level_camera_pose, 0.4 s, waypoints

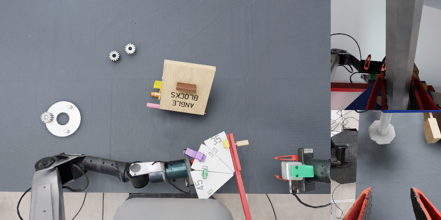R 314 732 -77, -56 83 0, 1 0 100, 39. L 134 800 -75, 99 -1 16, -15 20 97, 24. Camera 995, -1 99 11, 100 1 0
R579683231444583500501500600039 L533700231599499516485520597024

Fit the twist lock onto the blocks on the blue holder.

R578683231444583501501500600040 L513705233600501503497559581000
